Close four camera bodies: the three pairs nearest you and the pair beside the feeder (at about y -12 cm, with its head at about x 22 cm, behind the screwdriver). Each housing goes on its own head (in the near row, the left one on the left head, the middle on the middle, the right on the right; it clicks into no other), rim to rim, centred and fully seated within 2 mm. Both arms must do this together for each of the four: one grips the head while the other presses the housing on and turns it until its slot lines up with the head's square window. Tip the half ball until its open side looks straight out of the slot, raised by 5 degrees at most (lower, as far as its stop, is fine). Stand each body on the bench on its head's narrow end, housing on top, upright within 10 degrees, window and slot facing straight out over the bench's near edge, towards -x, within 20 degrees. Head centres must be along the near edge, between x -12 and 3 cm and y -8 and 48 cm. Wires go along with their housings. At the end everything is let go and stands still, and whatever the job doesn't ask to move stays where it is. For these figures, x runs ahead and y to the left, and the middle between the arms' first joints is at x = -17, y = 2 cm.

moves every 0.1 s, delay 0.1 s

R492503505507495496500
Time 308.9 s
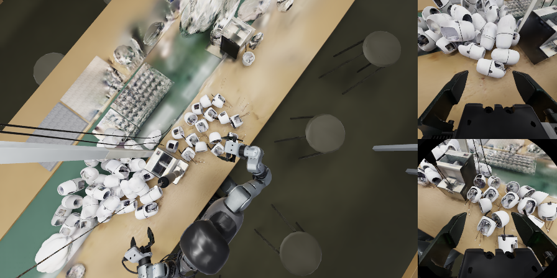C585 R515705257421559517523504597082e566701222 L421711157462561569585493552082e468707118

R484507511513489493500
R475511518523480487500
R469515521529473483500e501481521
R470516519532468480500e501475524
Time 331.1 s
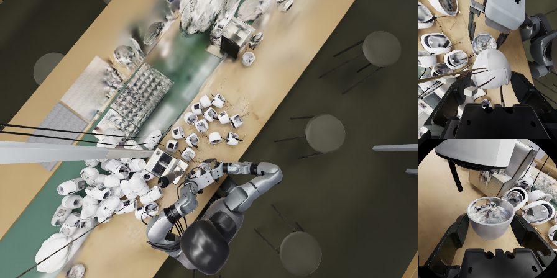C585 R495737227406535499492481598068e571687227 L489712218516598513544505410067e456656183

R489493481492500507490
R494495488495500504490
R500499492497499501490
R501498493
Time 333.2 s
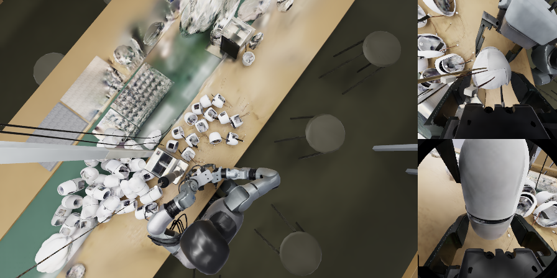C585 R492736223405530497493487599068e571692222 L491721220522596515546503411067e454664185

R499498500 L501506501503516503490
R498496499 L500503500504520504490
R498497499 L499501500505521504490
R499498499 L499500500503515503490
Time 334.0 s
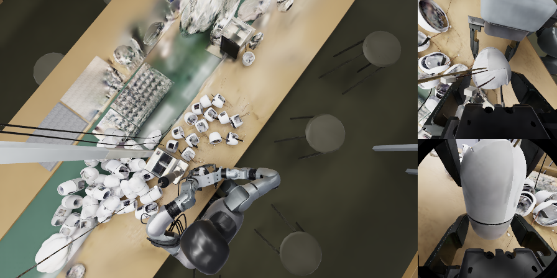C585 R492735223404529497493487599068e571692222 L491722221522596514521509403067e454662184

hold
R500500500500500500515
R500500500500500500515
R500500500500500500513
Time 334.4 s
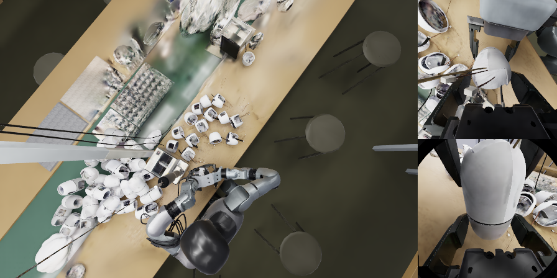C585 R491733222403526496492487599079e571692222 L491723220522597514521509403067e454662184

R503508503500502496500
R503508503500502496500
R503506503500502497500
R502503501
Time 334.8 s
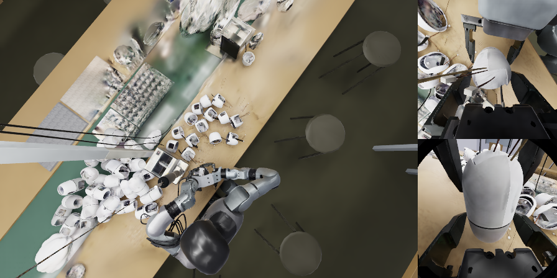C585 R491734222404528497493487599081e571692222 L491723220522597514521509403067e454662184

R502501501
R502501501
R516496501501499500500
R529492502502499500500
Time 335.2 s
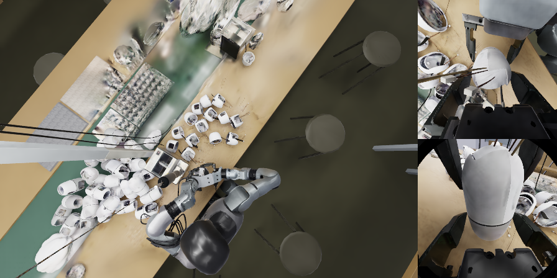C585 R493735223405530497493487599081e572689222 L491722220522597514521509403067e454662183

R539485505511493498500 L496490490496496501490
R540481508520487496500 L492482479493493503490
R519486512532478494500 L482472459488487504490
R497493514538472494500 L477468445485484504490
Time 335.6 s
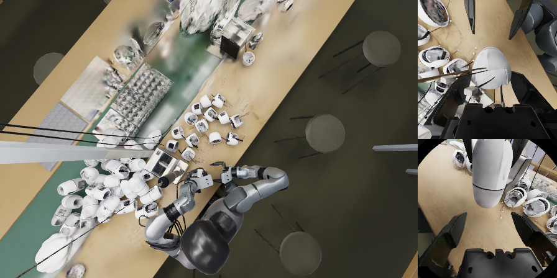C585 R508731225408539492479470593081e574678225 L487716215518598511528506404067e452658178

R482499516540468496500 L466471438485480503490
R482504517539465497500e487504520 L461478435485479501490
R483505519536463502460e484516520 L451493439488477499490
R488507521534461506460 L447503445492478497490
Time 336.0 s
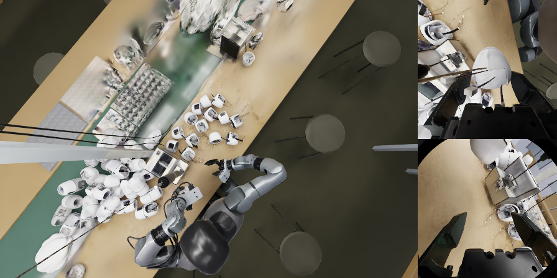C585 R499731232416548473445430545059e567678234 L470706193515599503557494418067e447653157

R485503522531460507460 L449508452496478497490
R484503522531461506468 L455507457498479497490
R477498524531462502481 L467504463500479497490
R473494527533463500493 L475502467501478497490
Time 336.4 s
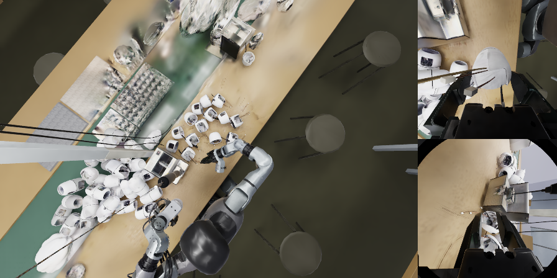C585 R490729239427552456445417493019e556683242 L455707180516598509577493436067e446656137

R469488526533468490500 L475501471498477498490
R470486524533474482500 L471500474496476499490
R476495517524483483500 L465500476494475500490
R484509509515490486500 L461500476494473501490
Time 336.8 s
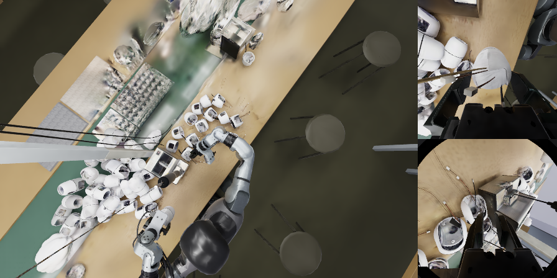C585 R476724246452578459448437442018e538683251 L446706171514598513592492460067e450660126

R494512504507496492500 L460501477493474501490
R497502506505499497500 L459501477493473502490
R497495505 L459502476493473502490
R496493504 L460503474493473502490
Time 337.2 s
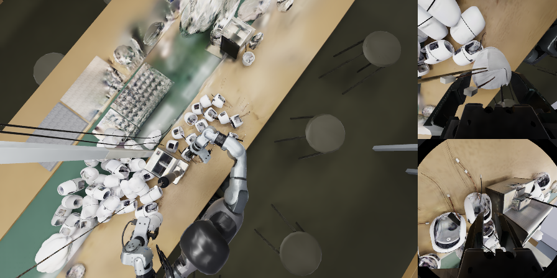C585 R476729246461584462444446437018e531682252 L430706162506599510600494495067e451661125

R495492503 L462505470494473502490
R494492503e499490502 L465506467495473502490
R495493503e500490502 L469508461495474501490
R497497501 L472509456495474501490
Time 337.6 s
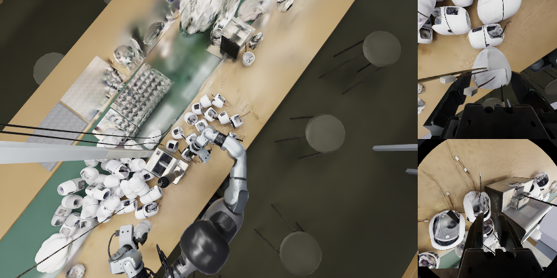C585 R475727247460584463446445436018e531681252 L418707151500600506596498527067e451662124

L479513446496474500490
L485516438497474500490
R499498501 L493522430497476500490
L498526427497479499490
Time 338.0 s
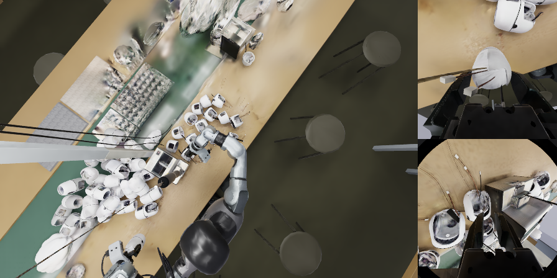C585 R475727247460584463445446436018e531680252 L413711132498600504585500552067e454664120

L502533438498484498490
L502538451499488498490
L502536473500493498490
L502531486500496498490
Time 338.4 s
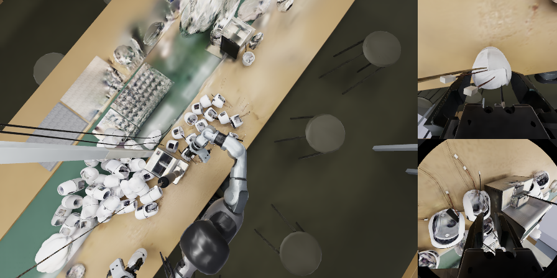C585 R475727247460583463446445436018e531679252 L413724113497600502575501566067e457666117

Re500494501 L502519497
Re500494501 L503510498
L504504497
R501502498 L504503497
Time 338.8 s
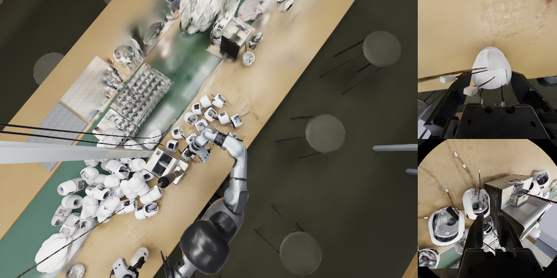C585 R475727247459583463446445436018e531678252 L413726113497600503575500566067e456666117

L504503497
L504503497
L503503498
L502502499
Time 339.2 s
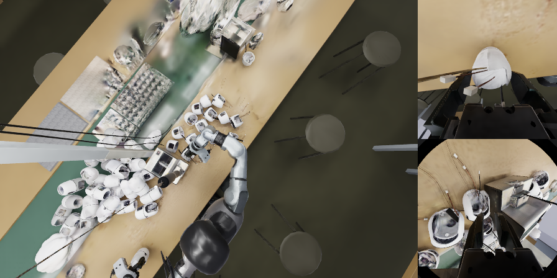C585 R475727247460584463446445436018e531678252 L414727113499600502575500566067e456666117

hold
hold
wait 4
R495509497 L500503500
R489518493499500499500 L500507500
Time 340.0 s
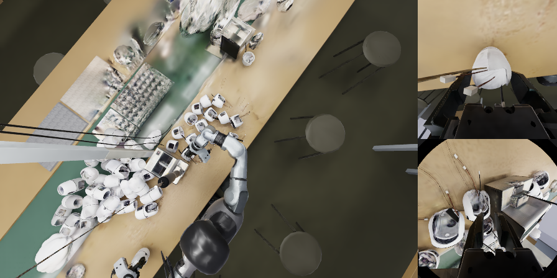C585 R474728246459583462446444437018e530680252 L414728112499600501574500567067e456666118

R488524491 L499506500500500500515
R490525492 L499503501500500501515
R493520495 L499499500500500501513
R494518496
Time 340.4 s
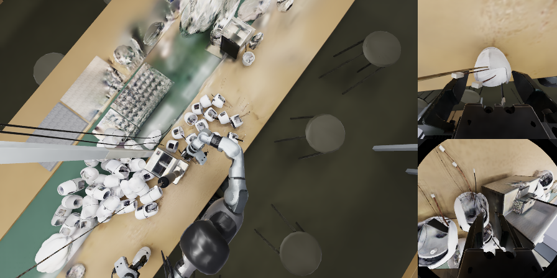C585 R470735243460583461446444437018e527683252 L414729112499600501575500567081e456666118

R497512499 L500484501
R500507500 L500469501
R502504501501501499482 L489456507497508502500
R502503499500500499482 L477451515494516503500
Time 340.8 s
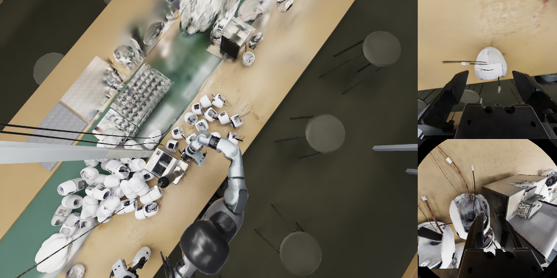C585 R469737243459583462445445437005e526685251 L412719114499600501577500563081e454666119

R501502499500500500494 L463471531491531505500
R502501500 L457494540490540505500
R501496500 L475509549494548502500
R500492501 L494510553499551498500
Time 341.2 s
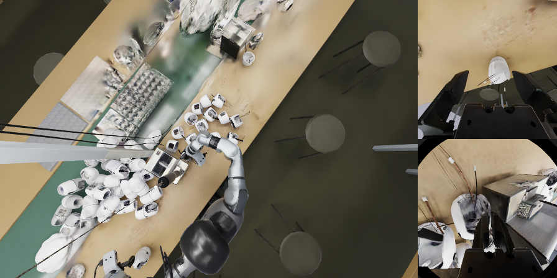C585 R469736243460584463445445437004e526684251 L401716129494600494598507518081e450664124

R499487502 L517506556504552496500
R497484501499500500497 L528503558506553496500
R499485502498502499497 L538501562510555497500
R501485502497503499497 L543500561512554498500
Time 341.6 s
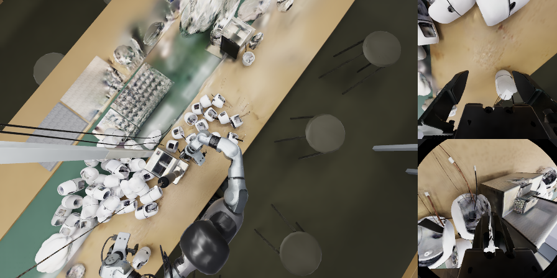C585 R469732244460584463444445438004e527682252 L408718146499600502594502466081e450664124

R507484502495505499497 L546499562513555500500
R511483503493507499497 L547498561514554502500
R513483501492508498497 L547498559515554504500
R512484499491508498497 L548499557516554506500
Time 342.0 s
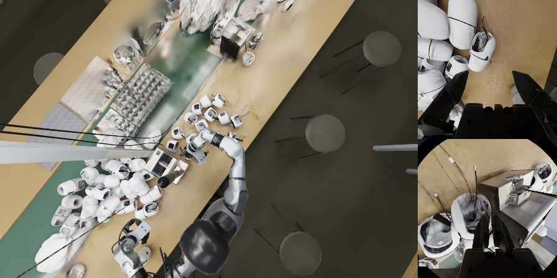C585 R472727246458583462438444446004e530679252 L424719166505598517556511418081e451664123

R514487499491509498497 L549501555515554508500
R515491499490510498497 L550502553515553509500
R517496498489512497497 L551502549515552511500e486509517
R517499499489513497497 L552502547516551512500e485512520
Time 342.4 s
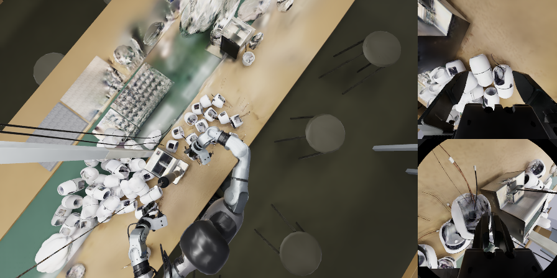C585 R479725246457580458430441460004e536676252 L440722183512595528496528404081e447665128

R518500499489513497497 L553498547518551516500
R517500498488513497497 L551492550521551519500
R511500496488514497497 L556498543519549519500
R505501495488514497497 L557499541519548519500
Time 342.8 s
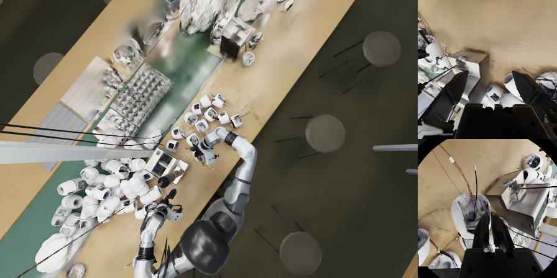C585 R486726246454577455421442480004e542674251 L460723200517591538436539434081e442669140

R501502495489515496497 L558499539519546520500
R501503496489515495497 L557499539520545521500e498519558
R501504496489515495497 L553498537520541520500e505518558
R501504495488515495497 L548497536520538520500
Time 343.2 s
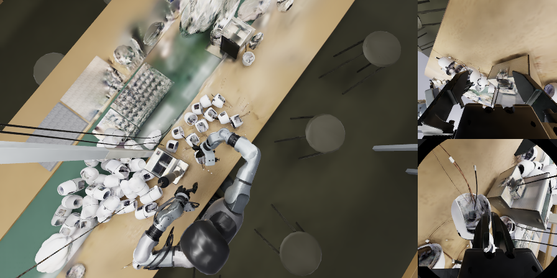C585 R486727244450573454417444501004e544673250 L483724213523586545406531490081e440674159

R503504496488514494497 L533497530517528518500
R504504497487514494497 L525498523513521514500
R505504497487514494497 L509499512507510509500
R505504498487514494497 L503497506504505505500
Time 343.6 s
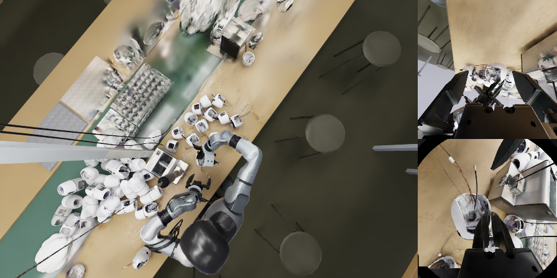C585 R487728242448570451415452522004e546673249 L494724221524582552403515521081e444677173

R505504497487513494497 L498497502502501502500
R505505496487513494497 L499497501
R506504495487512493497 L499497501
R506504494487512493497 L499497501
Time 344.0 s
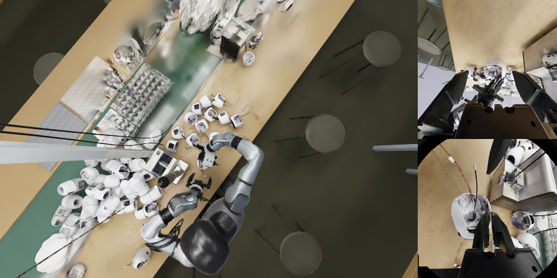C585 R489730241445566449417464543004e547673249 L494724222523582552403514522081e445676174

R506504493487512493497 L499497501
R506504493487512493497 L499498501
R505503492489509494497
R504502491492507495497e506501497
